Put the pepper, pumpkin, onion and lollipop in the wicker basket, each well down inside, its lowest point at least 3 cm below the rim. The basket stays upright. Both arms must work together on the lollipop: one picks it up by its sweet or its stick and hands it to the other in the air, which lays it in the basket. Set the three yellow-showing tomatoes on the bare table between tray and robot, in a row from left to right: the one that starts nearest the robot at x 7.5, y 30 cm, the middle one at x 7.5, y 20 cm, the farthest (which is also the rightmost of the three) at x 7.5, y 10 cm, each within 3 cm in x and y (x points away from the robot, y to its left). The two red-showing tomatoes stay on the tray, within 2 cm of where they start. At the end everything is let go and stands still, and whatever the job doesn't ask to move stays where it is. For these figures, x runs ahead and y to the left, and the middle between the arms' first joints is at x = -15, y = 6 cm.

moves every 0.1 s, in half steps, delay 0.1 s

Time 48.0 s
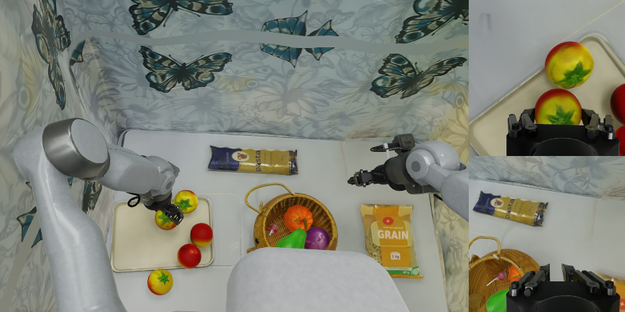C563 R587770365473593526595522523022e642653274 L457812355500600500583500445070e431656331

L516394466
L534422423
L548456389e509446477
L558482361e513474492
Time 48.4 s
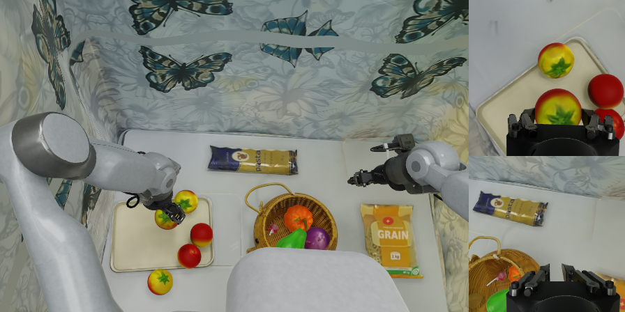C563 R587770365473593526595522523022e642653274 L461796346500600501584501446070e429642325

L561492365
L561502363
L560506361e505538522
L547542385e503584538
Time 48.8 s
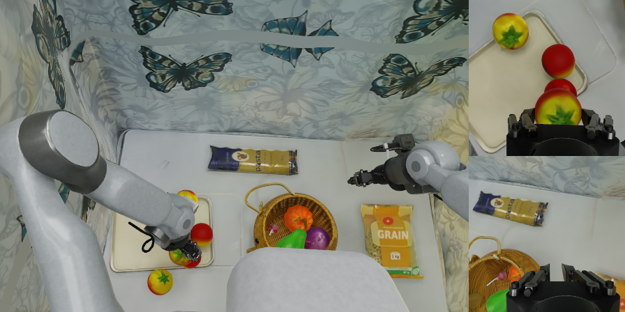C563 R587770365473593526595522523022e642653274 L473795321500600502584501446070e433642327

L542578408
L522586449
L508576481e497596523
L500556502e479572509
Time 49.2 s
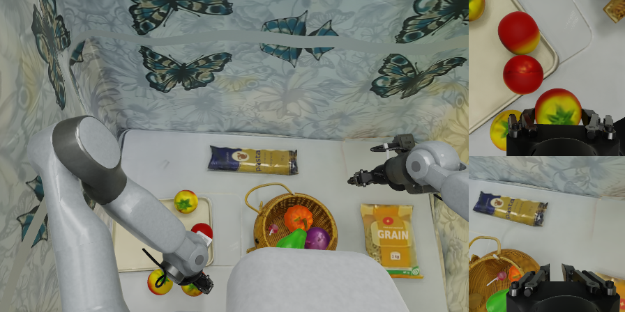C563 R587770365473593526595522523022e642653274 L479808306500600500583500444070e436659334

L502540498
L504518501
L503506504
hold
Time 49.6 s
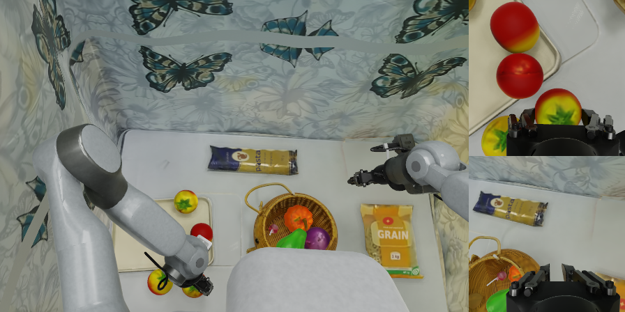C563 R587770365473593526595522523022e642653274 L479815306500600500584500445070e434668335

hold
hold
hold
L502500500500500500520
L502500500500500500520
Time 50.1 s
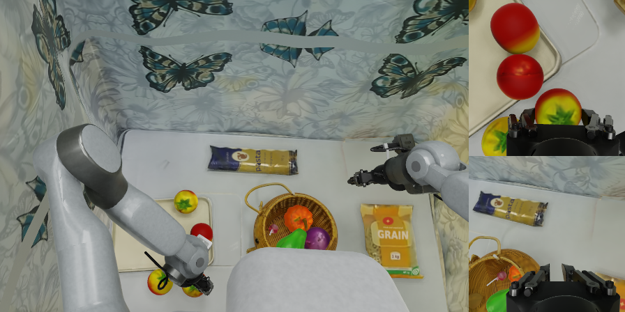C563 R587770365473593526595522523022e642653274 L479815306500600500583500445071e434667335

L500472500500500500518
L500444500500500500506
L499408510e447430469
L498388516e431416453
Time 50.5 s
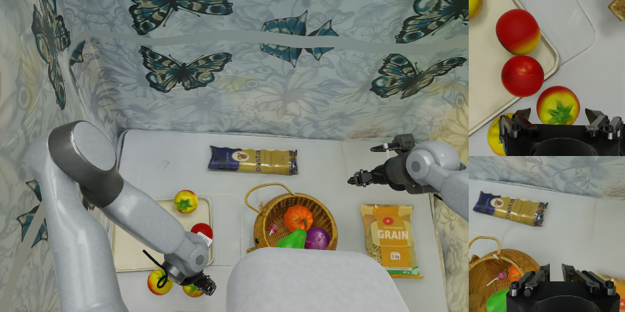C563 R587770365473593526595522523022e642653274 L479808306500600500583500445088e431661333

L493416568507500493500
L485454613511500491500
L470480637511496494500
L470490643511496492500
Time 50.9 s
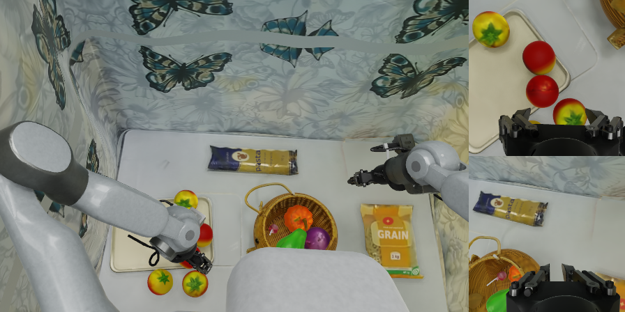C563 R587770365473593526595522523022e642653274 L477794321504600503583498444088e419649324

L468494643511496492500e461506481
L467496646511496494500e472510488
L475506634509498493500
L475518620507498495500
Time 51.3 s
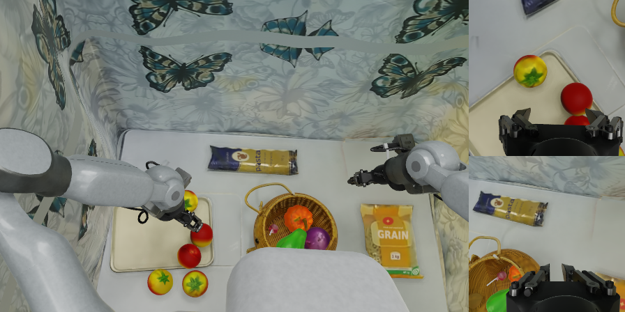C563 R587770365473593526595522523022e642653274 L472793349510599509583497444088e414649321

L477522590506496497500
L485520567e529508520
L494512531e526498515
L492504513
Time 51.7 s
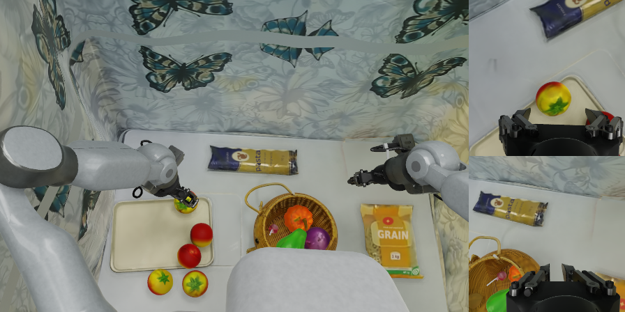C563 R587770365473593526595522523022e642653274 L469796365512598513583497445088e416653324

L496502499
L498502498
L498502498
L498502498
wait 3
L500520502
L503540506
L505552507
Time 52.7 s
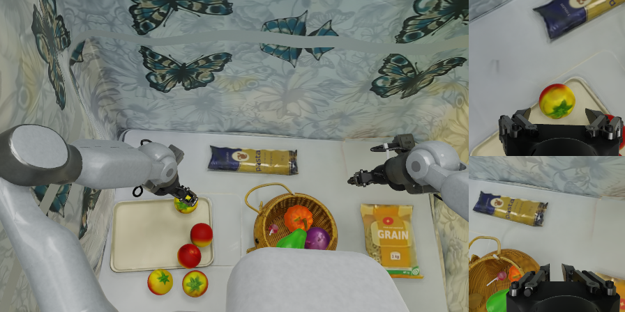C563 R587770365473593526595522523022e642653274 L469799366512598513583497445088e418654326

L509554511e531534524
L509550511e531532522
L503546508
L501540506
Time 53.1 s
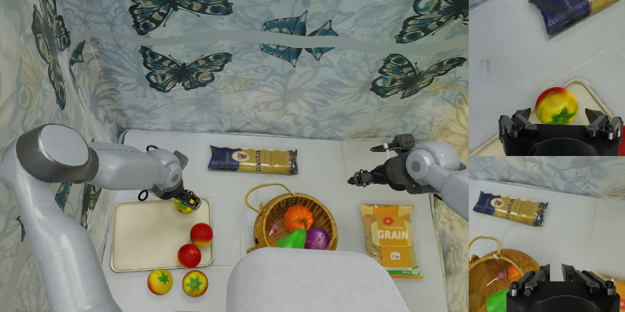C563 R587770365473593526595522523022e642653274 L471810367512598513583497445088e423661330

L503534506
L503516506500502500460
L503504506500502500460
L503498506502500500460
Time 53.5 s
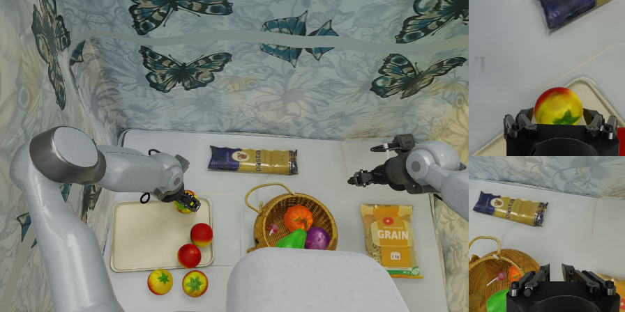C563 R587770365473593526595522523022e642653274 L470816367511599512583497445075e425666332

L503498504502500500460
L503498504502500500460
L503498504500500498460
L503498504
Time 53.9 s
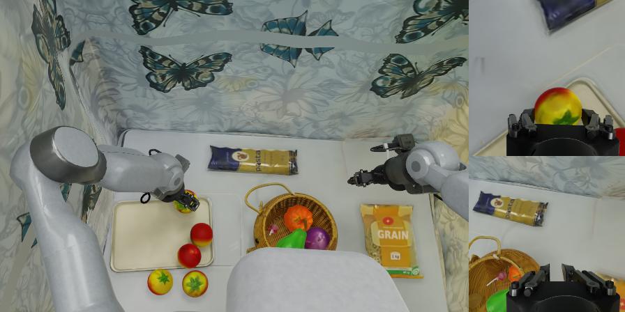C563 R587770365473593526595522523022e642653274 L471815367511599513583497444070e425666332

L503498504
hold
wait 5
L500474500
L500450500
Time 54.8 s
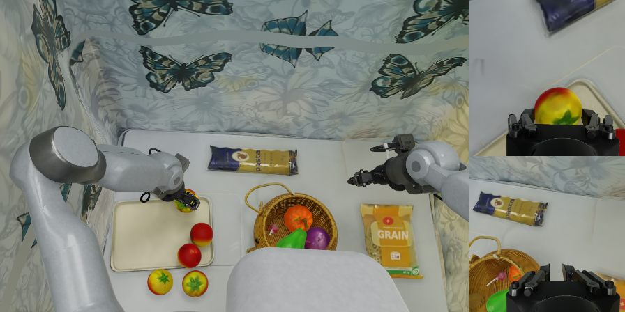C563 R587770365473593526595522523022e642653274 L471815368512599512583497444070e425664331

L507418491
L513402476
L534418439
L552444406
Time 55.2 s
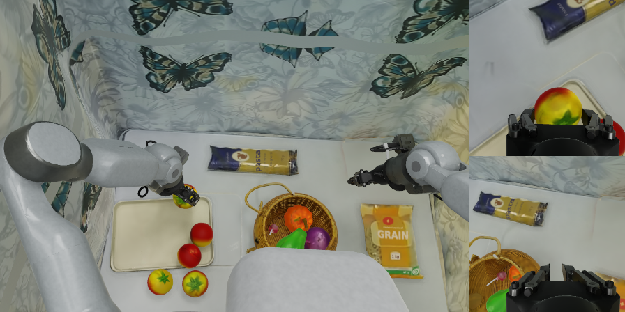C563 R587770365473593526595522523022e642653274 L472799365512598513584498445070e422654327

L565476379
L565490379
L564498375
L564500375
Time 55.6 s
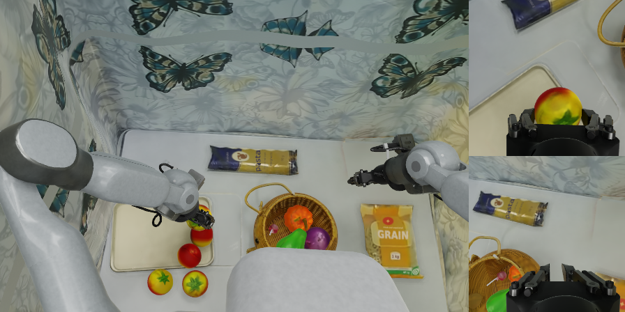C563 R587770365473593526595522523022e642653274 L484794345512598514584498446070e423649326

L564502373e523534523
L562502373e528546527
L564510373
L563518377
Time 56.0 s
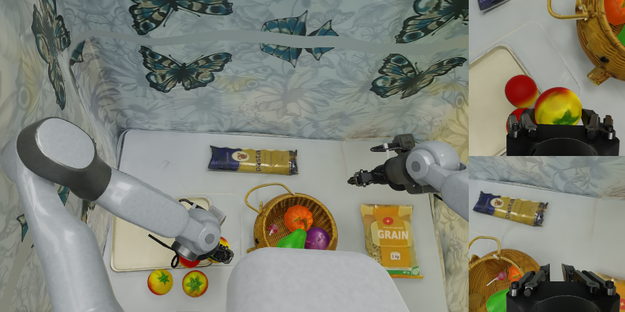C563 R587770365473593526595522523022e642653274 L496794322512598514584498446070e429656331

L544552405e547602532
L528582434e527626523
L510584466
L504568487
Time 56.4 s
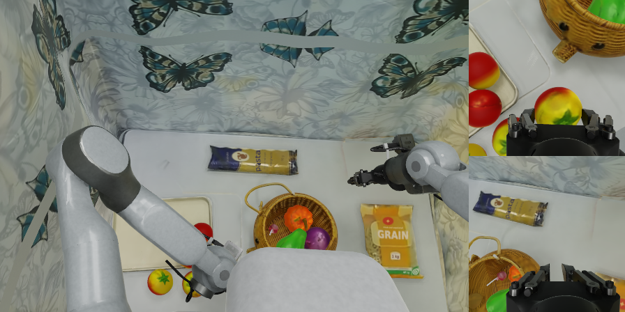C563 R587770365473593526595522523022e642653274 L505806306513598513583497444070e437674336

L496550499e494558497
L496536497e483554494
L497518496
L502506500
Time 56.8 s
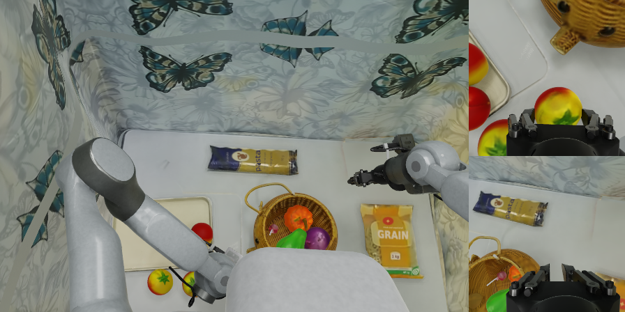C563 R587770365473593526595522523022e642653274 L505815305512598513583497444070e437684336

L500500500
hold
hold
hold
L500500498500500502520
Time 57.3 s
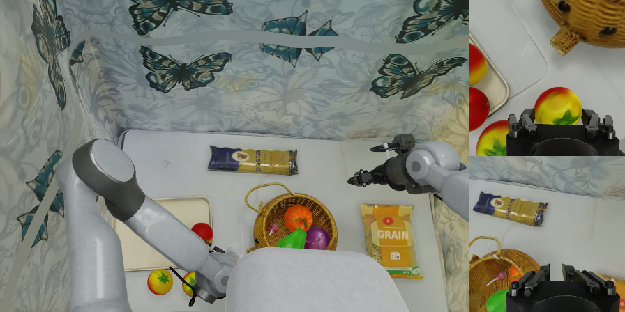C563 R587770365473593526595522523022e642653274 L505815306512598513583497445070e437685336

L500498498500500502520
L502472498500500500518
L500444498500500500506e465478493
L499406506e446454487
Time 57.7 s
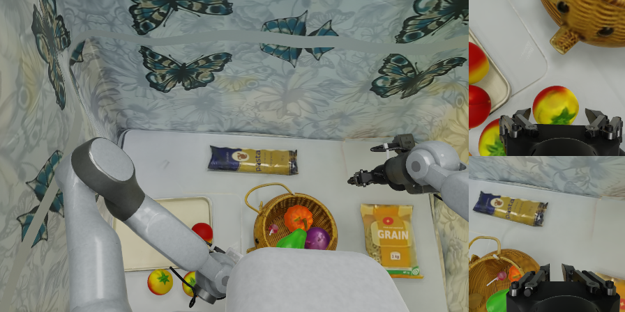C563 R587770365473593526595522523022e642653274 L504812305511599513583498445088e435683336

L499384508
L480394547
L456416580
L438448609e395442439
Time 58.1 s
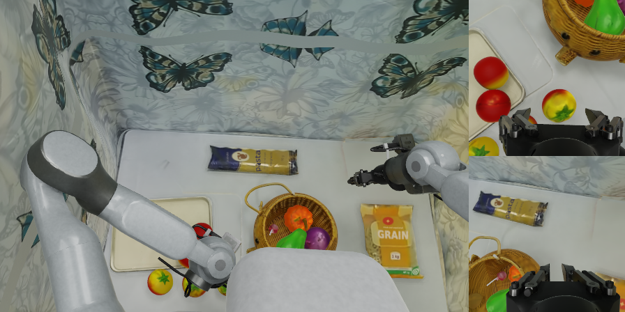C563 R587770365473593526595522523022e642653274 L501792310512599512583497444088e423670331

L429470618e405466440
L431480618
L434482614
L449488587
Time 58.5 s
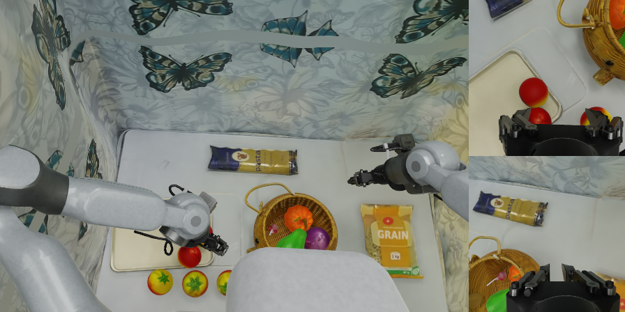C563 R587770365473593526595522523022e642653274 L488786332512599512582496443088e406662320

L458490568
L478494535e503476496
L490498517e510478501
L497500504
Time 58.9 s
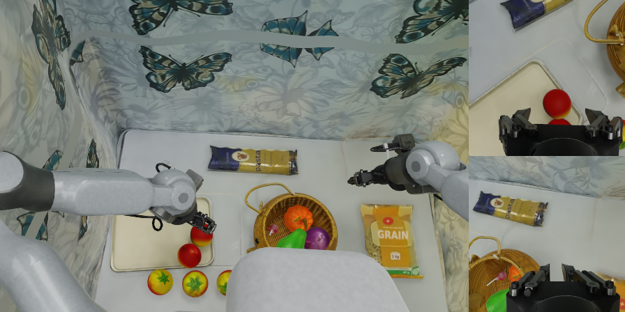C563 R587770365473593526595522523022e642653274 L482784342512598513583497444088e402659317

hold
hold
hold
hold
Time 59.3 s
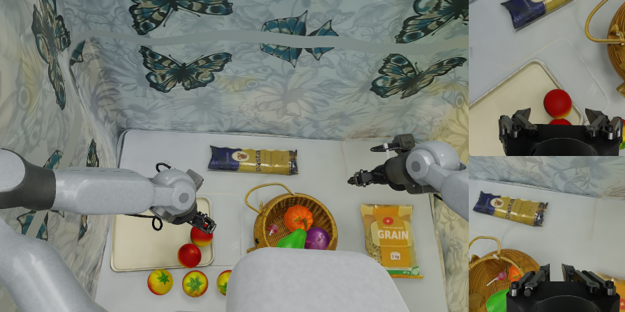C563 R587770365473593526595522523022e642653274 L482784342512599513583497444088e403658317

hold
hold
hold
hold
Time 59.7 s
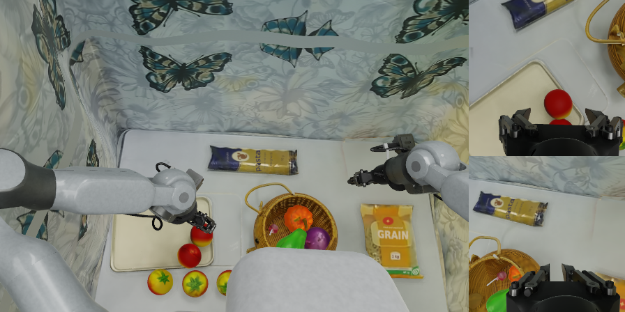C563 R587770365473593526595522523022e642653274 L482784343512599513583497445088e403658317

hold
hold
hold
hold
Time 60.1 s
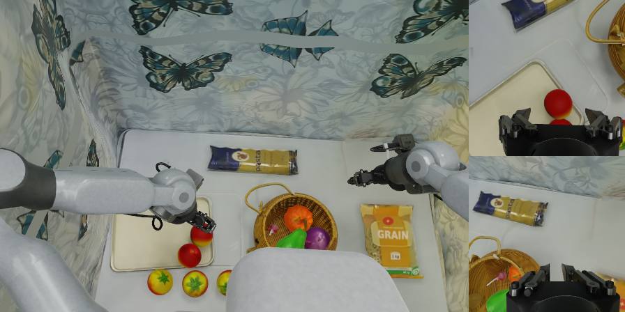C563 R587770365473593526595522523022e642653274 L482784343512599513583497445088e403658317

done
